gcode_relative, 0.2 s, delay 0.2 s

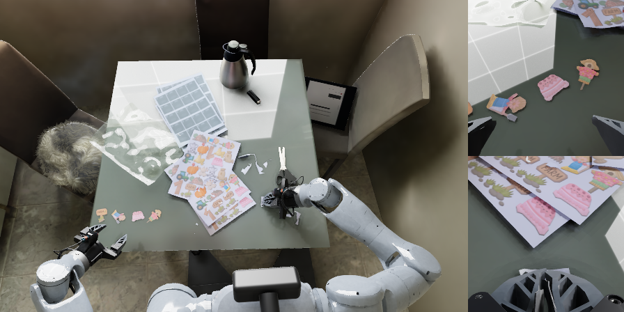R 358 -74 11, 14 70 -70, 98 -19 0, 3. L 259 466 89, 64 -31 -70, -45 -89 -1, 78. Camera 48 52 1146, 41 -1 -91, -5 -100 -1

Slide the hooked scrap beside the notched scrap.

T1 G91 G1 X17.2 Y6.6 Z0.0 A0.0 B0.0 C0.0 S2.5
T2 G91 G1 X0.0 Y0.0 Z0.0 A0.0 B0.0 C0.0 S78.8
